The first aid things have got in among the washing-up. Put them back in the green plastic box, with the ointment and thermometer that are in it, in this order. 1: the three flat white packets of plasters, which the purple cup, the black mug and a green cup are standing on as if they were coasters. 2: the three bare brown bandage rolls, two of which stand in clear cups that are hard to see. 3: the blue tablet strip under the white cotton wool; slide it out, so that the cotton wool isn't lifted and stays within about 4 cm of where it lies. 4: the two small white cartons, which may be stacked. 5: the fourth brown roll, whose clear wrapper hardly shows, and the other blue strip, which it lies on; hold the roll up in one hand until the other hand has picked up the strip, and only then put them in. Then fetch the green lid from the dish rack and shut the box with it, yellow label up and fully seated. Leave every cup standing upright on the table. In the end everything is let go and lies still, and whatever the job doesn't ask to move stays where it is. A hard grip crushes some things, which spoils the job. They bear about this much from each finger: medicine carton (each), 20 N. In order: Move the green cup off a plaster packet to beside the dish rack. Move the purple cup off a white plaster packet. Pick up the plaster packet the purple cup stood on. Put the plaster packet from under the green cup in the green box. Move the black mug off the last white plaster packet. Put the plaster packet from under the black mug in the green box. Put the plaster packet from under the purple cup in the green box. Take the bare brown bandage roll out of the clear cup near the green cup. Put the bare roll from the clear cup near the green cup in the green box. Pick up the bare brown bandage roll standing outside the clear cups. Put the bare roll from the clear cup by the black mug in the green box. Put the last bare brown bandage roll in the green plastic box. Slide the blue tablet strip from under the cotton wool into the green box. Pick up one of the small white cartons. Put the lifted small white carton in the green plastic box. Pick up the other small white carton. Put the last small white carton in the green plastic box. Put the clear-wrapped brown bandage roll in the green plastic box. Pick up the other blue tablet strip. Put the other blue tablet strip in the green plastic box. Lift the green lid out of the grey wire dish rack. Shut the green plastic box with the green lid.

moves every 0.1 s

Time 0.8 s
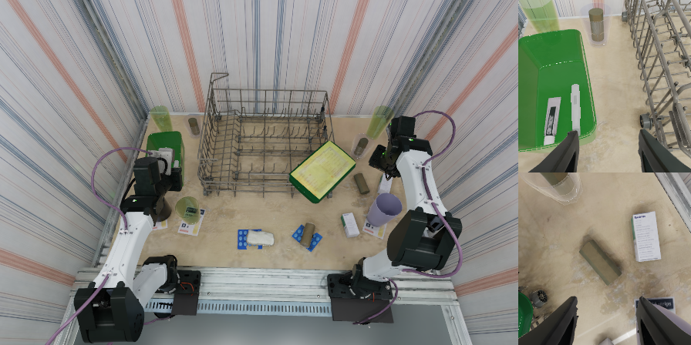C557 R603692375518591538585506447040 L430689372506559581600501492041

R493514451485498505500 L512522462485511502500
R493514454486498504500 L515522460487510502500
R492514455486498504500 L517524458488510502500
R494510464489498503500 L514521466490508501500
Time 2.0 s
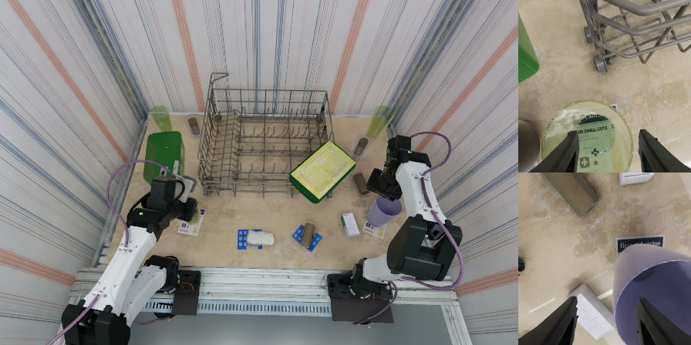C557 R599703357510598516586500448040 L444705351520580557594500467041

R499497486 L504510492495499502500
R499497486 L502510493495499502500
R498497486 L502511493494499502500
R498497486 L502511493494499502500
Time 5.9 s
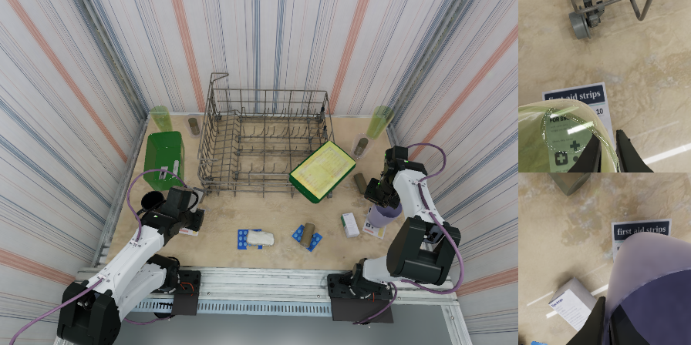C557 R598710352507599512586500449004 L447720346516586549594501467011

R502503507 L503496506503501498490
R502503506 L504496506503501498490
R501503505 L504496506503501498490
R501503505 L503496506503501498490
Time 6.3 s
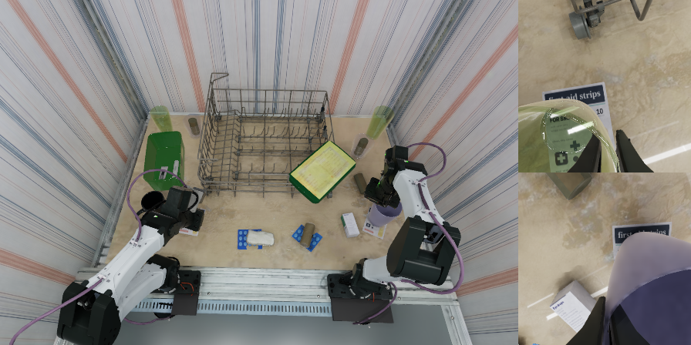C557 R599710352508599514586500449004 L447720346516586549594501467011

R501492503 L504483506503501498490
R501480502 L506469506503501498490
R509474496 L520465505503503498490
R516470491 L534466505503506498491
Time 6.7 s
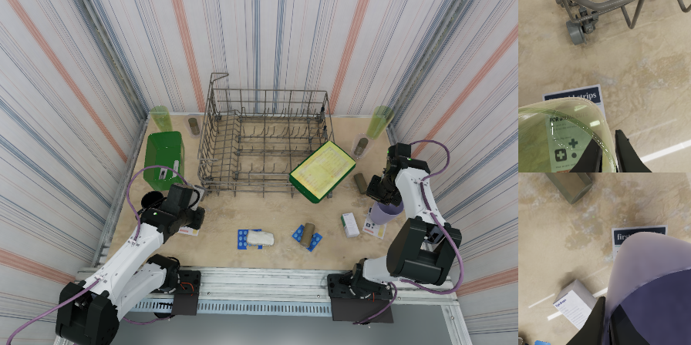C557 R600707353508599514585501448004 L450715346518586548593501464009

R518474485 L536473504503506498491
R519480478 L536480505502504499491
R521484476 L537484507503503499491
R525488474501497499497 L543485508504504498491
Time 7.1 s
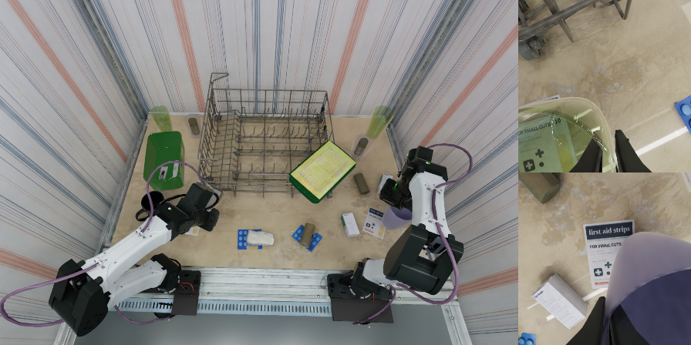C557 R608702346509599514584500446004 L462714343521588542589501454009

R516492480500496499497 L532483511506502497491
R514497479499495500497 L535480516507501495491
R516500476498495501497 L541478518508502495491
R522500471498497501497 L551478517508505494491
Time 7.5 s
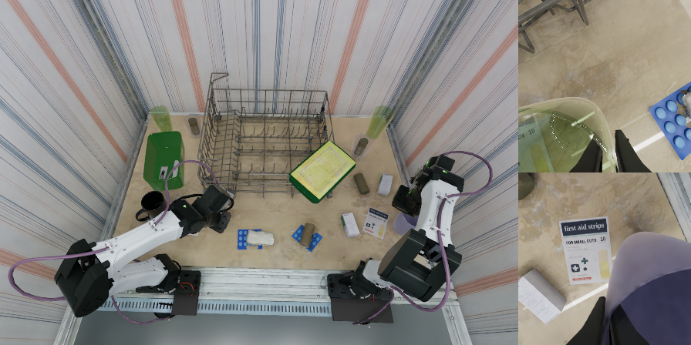C557 R616701339509598515584500445004 L472715342521589540586502448009

R515499478499497501497 L543478516508504493491
R513498480499495501497 L542479516508503493491
R515499478500494501497 L545480516508503494491
R520499473500496501497 L554481514507506494491
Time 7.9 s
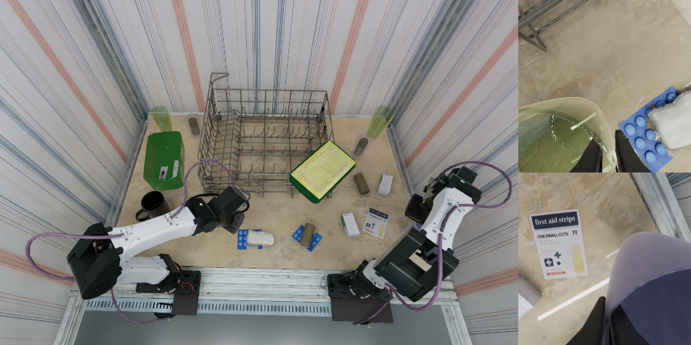C557 R623701331510599514584500445004 L483715342524589538582503442009

R514498479500496501497 L544480514507504493491
R503498490500494501497 L544480515507503493491
R496498499500494501497 L546480514507504493491
R494498501500496502497 L553482513506506494491
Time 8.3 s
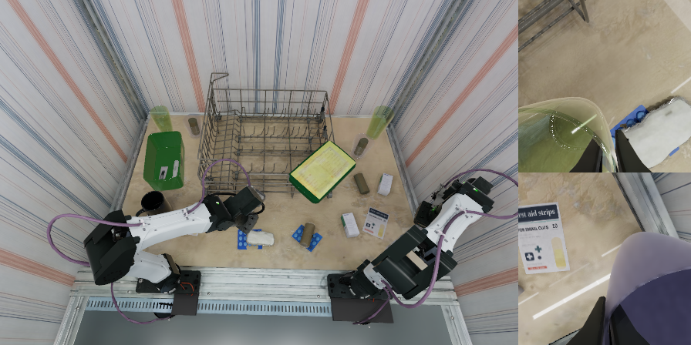C557 R627701327510599514585500447004 L494714342527589537578502437009

R494498501500497502497 L545482512506505493491
R495498501 L540482512506504493491
R495498501 L536482511506503493491
R496498501 L536483511505503494491
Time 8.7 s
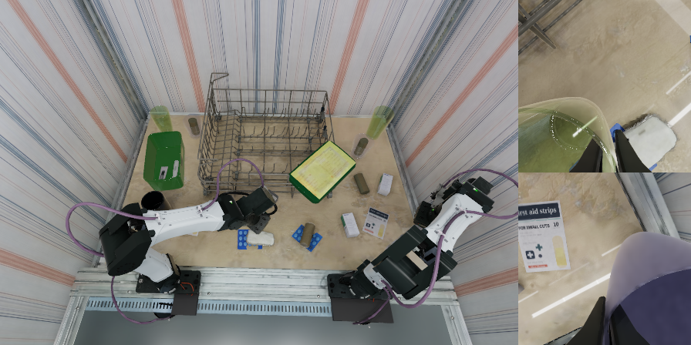C557 R627701327509599514585500448004 L503714341530588536574502433009

R496498501 L534483511505503494491
R496498501 L529483512505502494491
R496498501 L526484511505502494491
R496498501 L524484510505502494491
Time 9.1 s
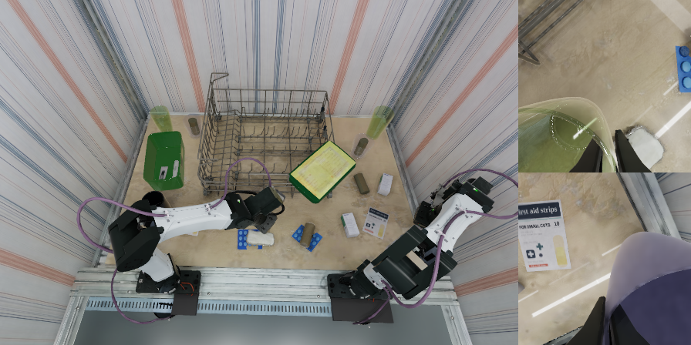C557 R626701327508599514585500448004 L508714341531588535573502431009

R497498501 L524484510505502494491
R498498501 L525484510505502494491
R499497502 L525484510505502494491
R500497502 L522485510505502494491
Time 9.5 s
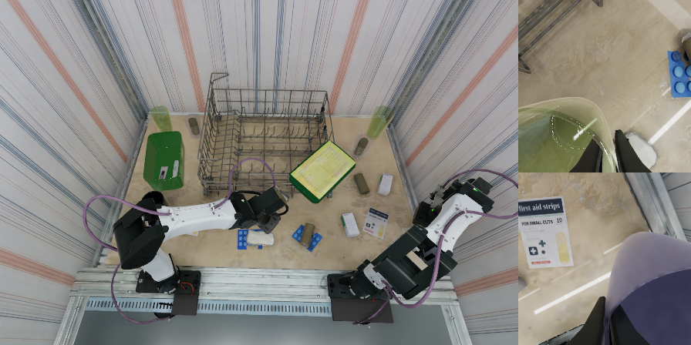C557 R625702326507599514585501448004 L511714341532588535572502430009

R501497502 L519485510505501494491
R501497502 L517485510505501495491
R501497503 L516484510504501495491
R501497503 L516484510504501495491
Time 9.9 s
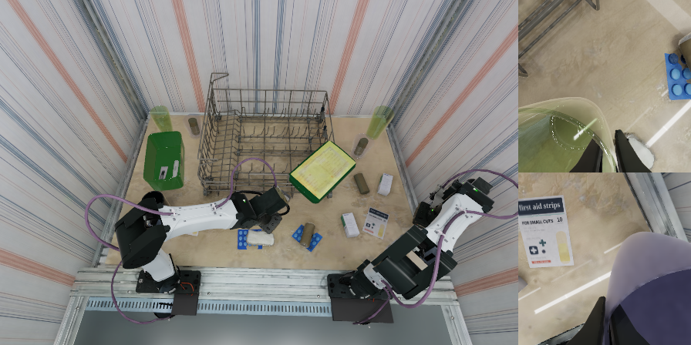C557 R625702326507599514585502448004 L512713341532588535571502430009

R501497503 L514485510504501495491
R501497502 L513486509504501495491
R501497503 L513487509504501495491
R501497503 L513487509504501495491
R501497503 L513487509504501495491
R501497503 L513487509504501495491
R501497503 L513487509504501495491
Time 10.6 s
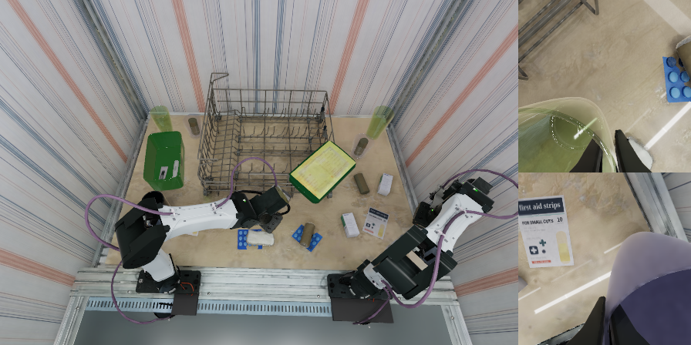C557 R625702326507599514586502448004 L513713342533587536571501430009

R501497502 L512488508504501496491
R502497502 L509490507503500497491
R502498502 L505495504
R502498502 L502498503
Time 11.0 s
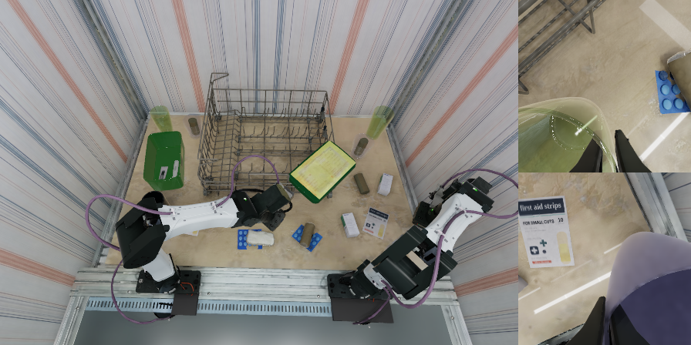C557 R625701327507599514586501449004 L515710343536585537571500430009

R502498501 L501499503
R502498501 L501499503
R502498501 L501498502
R502498501 L501498502
R502498501 L501498502
R502498501 L500499502
R501498501 L500498502
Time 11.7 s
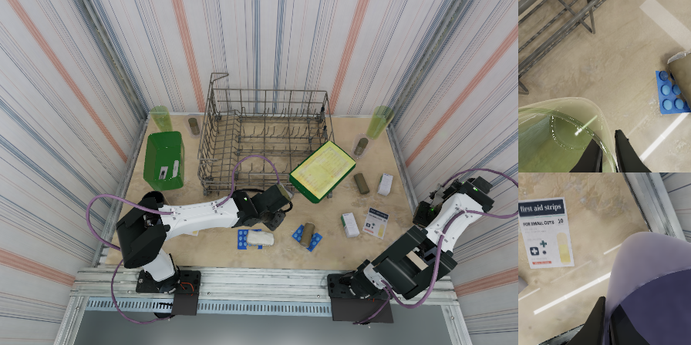C557 R625701327507599514586501449004 L515710343536585537571500430009

L500499502
L501499502
L501499502
R501509501 L502507503
R502518502 L503516503
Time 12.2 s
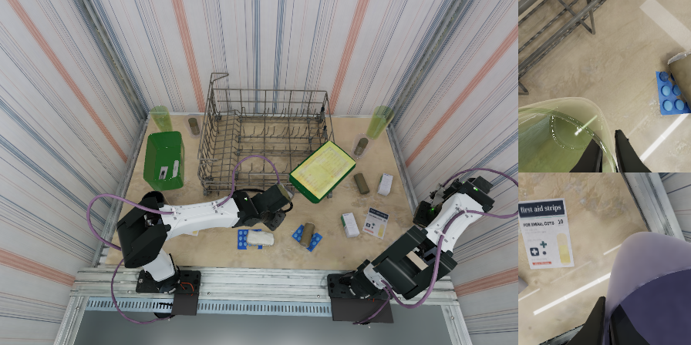C557 R625701327507599514586501449004 L516711343536585537571500430009

R502523502 L502521503
R501527501 L499524501
R501524501 L496523499
R502521502 L496520499
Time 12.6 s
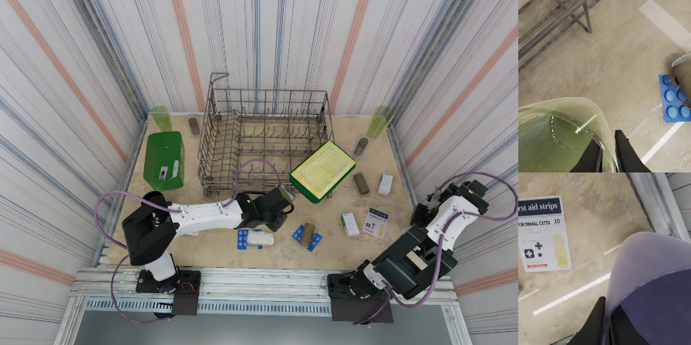C557 R625706327507599514586501449004 L517715344537585538571500430009

R502520502 L496517499
R501520501 L495517499
R500517500 L494515498
R500515500 L494513498
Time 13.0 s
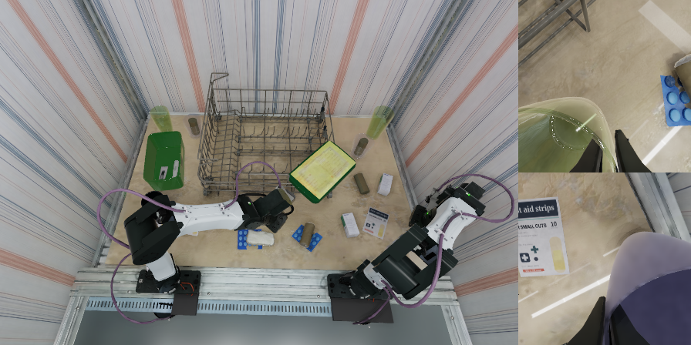C557 R626708327508599515586501449004 L518717344538584538571500430009

R500513500499501500529 L494511498500500502523
R499512500499501501529 L493510498500500502523
R499512499499500501520 L493510498500500502518
R498512498 L491512496499500503500
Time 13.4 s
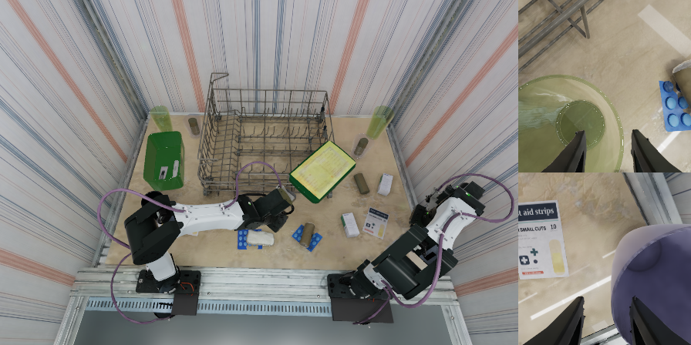C557 R626708328509598515586501449032 L519717345539583539571499430031

R498512498 L490513495498500504500
R498512498 L490513495498500504500
R498512498 L490513495498501504500
R498512498 L490513495498501504500
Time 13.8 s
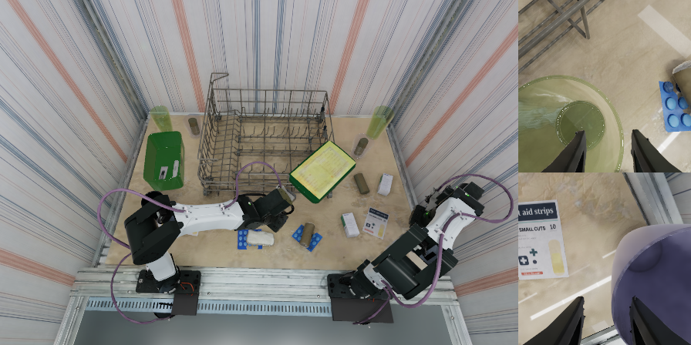C557 R626709327508598515586501449032 L519717345539583539571499430031

R498496498 L490499495498500504500
R500479499 L490486495498500504500
R498456501 L488465495498500504500
R496437503 L487444495
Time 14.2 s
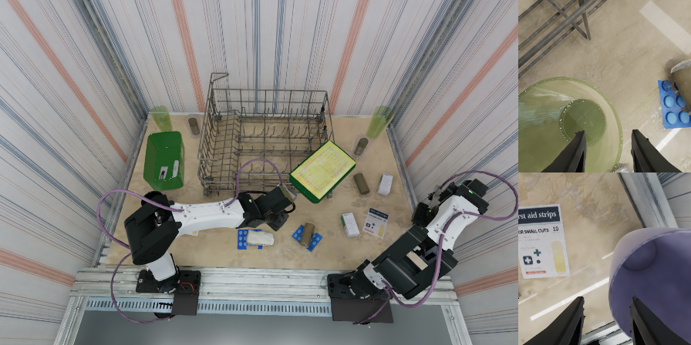C557 R627702329510598517586500449032 L519712345538584539571500430031

R480454508498499502500 L472453491497497503500
R463480509495498505500 L456475486495494505500
R452502509492498507500 L443501481492492508500
R458512508492500505540 L437519482490489510540
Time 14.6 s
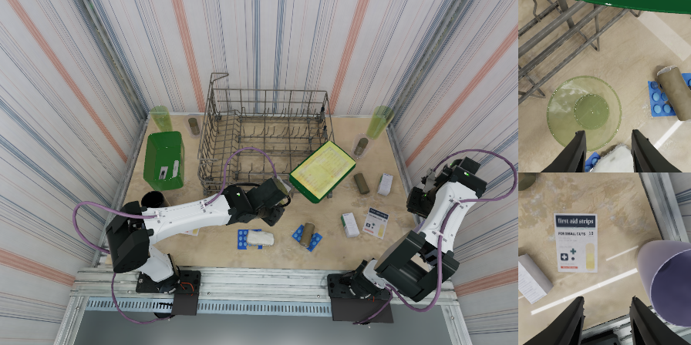C557 R617694337506598518590502457041 L513700343538583540573499432041

R466521508493502503540 L435525483489488510540
R472528508493504502540 L437524483489487508540
R485519505496505500520 L453516487492490506521
R496524508497505498510 L454515486492490505511
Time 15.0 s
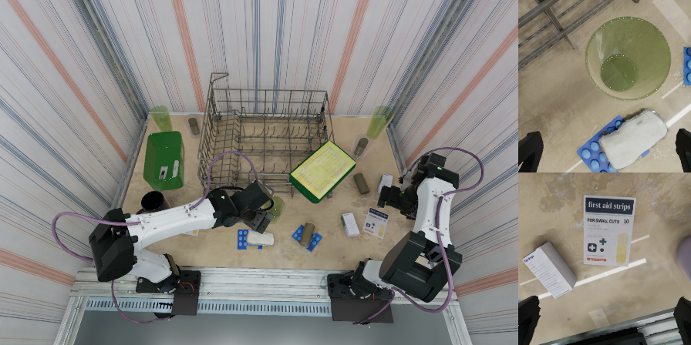C557 R607701339501599512591504459090 L499705341530588538579499439090

R503531509497506498500 L452517485492490505500
R502542511495504499500 L443521483490489506500
R503531509497503498500 L454517485491491505500
R504529508498503497500 L456517484491491505500
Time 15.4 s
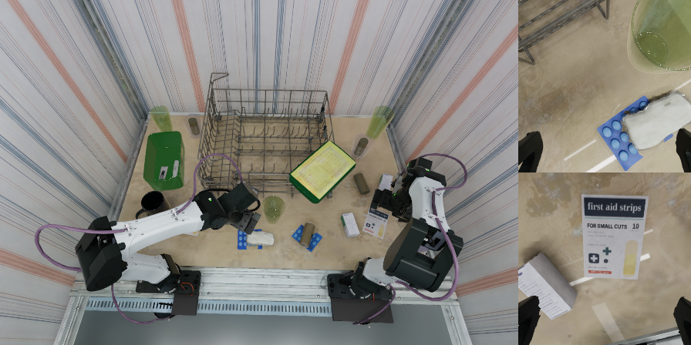C557 R606712342499600508590504457090 L487708341524590537584500446090

R505530506499503497500 L454520482490492504500
R503540503497502498500 L445524480489490505500
R504530501497502498500 L456519481490493504500
R502524497498502497500 L459518481489494504500
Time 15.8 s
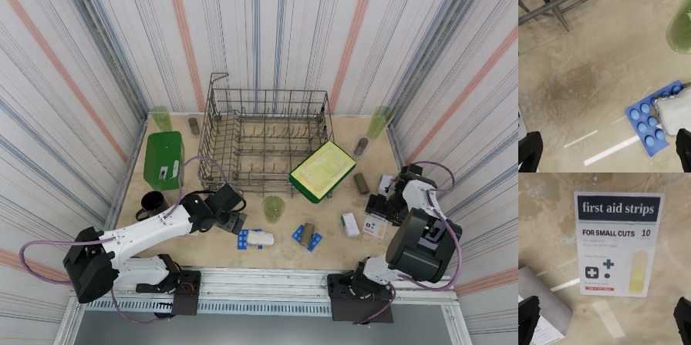C557 R605722342498600505590504456090 L476711340518591536589500455090

R500520492499502497500 L457520481489495503500
R496526484497501497500 L448524479488494504500
R498518487497501497500 L459520478489497504500
R502507495499501497500 L462519478489498503500
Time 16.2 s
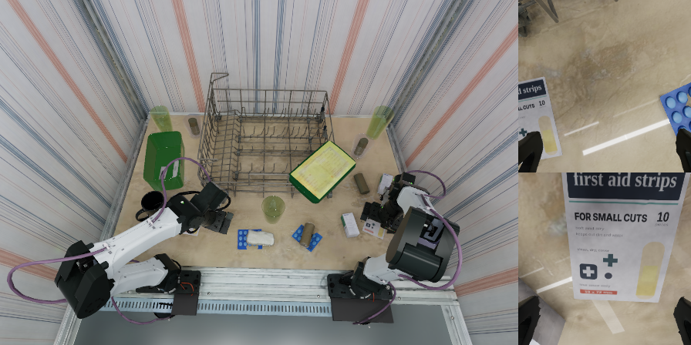C557 R602730338497600502590504457090 L464714340514593534593500462090

R506499502501502496500 L460521479488498503500
R505498501500502496500 L451524479487495504500
R505498499500502497500 L465520477488498503500
R504498498499502497500 L469521478488500502500
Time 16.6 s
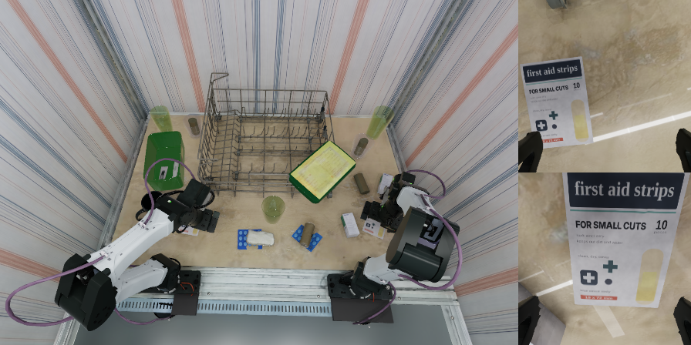C557 R603730339498600504590504456090 L452717341508595531595501470090

R504498497499502497500 L469523480488500501500
R504498497499502497500 L465524482488498501500
R504498497499501497500 L474521482490499500500
R504498497499501497500 L485520484490502499500
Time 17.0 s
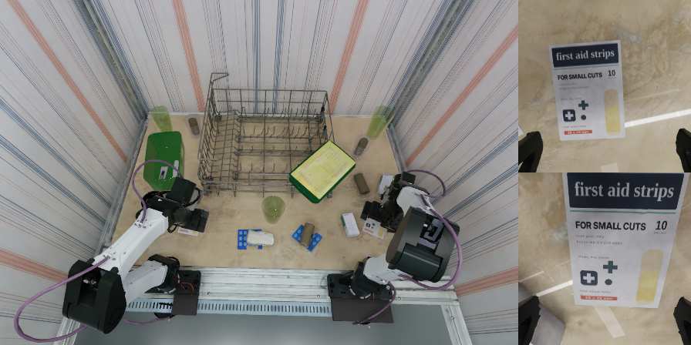C557 R603730339498600504590504456090 L442721341504596527597503476090

R504498497499501497500 L490521486491502499500
R504498497499501497500 L491521489491501498500
R504498497499501497500 L493519489492500498500
R503498497 L495516490493500497500
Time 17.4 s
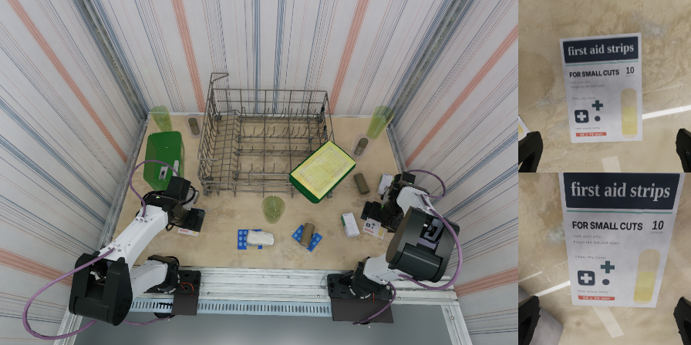C557 R603730339499600503590502456090 L438724342502597523597504477090

R502498498 L497516489494500497500
R501498498 L497516489494500497500
L497516488493500497500
L498515488493500497500
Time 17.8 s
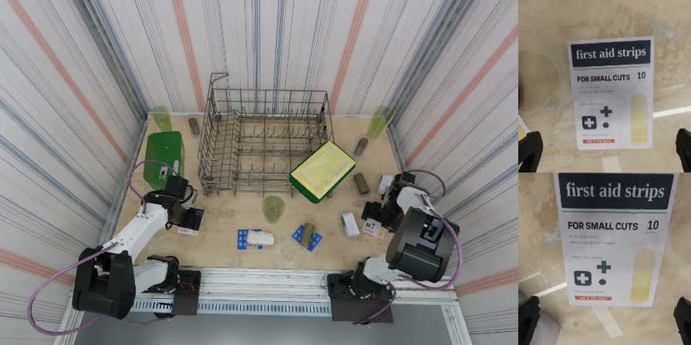C557 R604730339500600503590501456090 L436726343501597522597504478090

L500513487494500497500
L502511486495501497500
L502510485494501496500
L502511483494501497500
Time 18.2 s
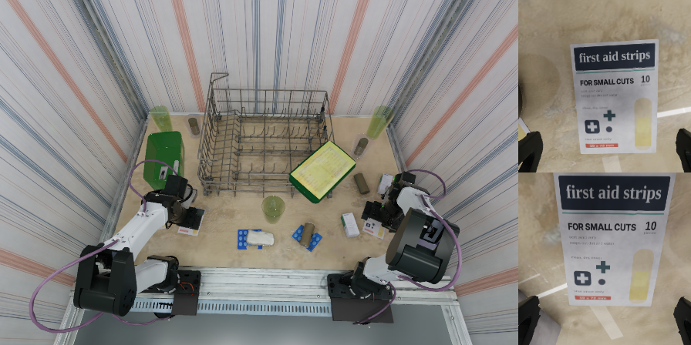C557 R604729339501600504590501456090 L436727344501597523597504477090

R499501498 L502511483494500497500
R499501498 L503511483494500497500
R499501498 L503510483494500497500
R499501498 L503510483494500497500
R499501498 L503510483494500497500
R499501498 L503510483494500497500
R499501498 L503510483494500497500
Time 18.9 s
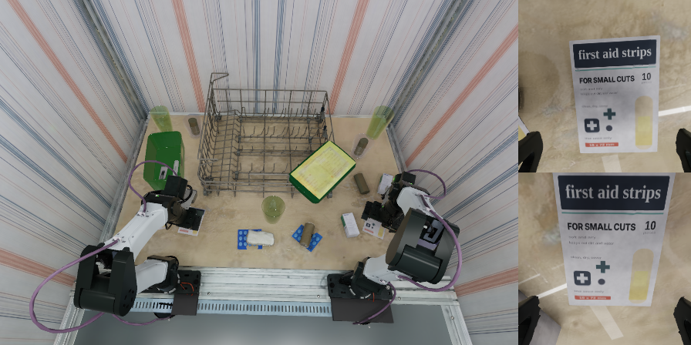C557 R604729339501600503589501455090 L436728343501598521597504477090

L503508485494500497500
L502504490496500497500
L501502493497500498500
L500502493
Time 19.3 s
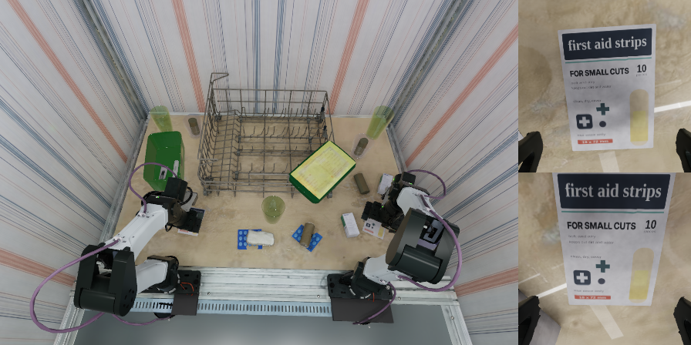C557 R604729339501600503589501455090 L437729342504598520597501477090

L499502493
L499502493
L499501493
L499501494
L499501494
L499501494
L499501494
L499501494
L499501494
L499501494
R503507503 L500509496498498500500
R506514505 L501517497498497500500
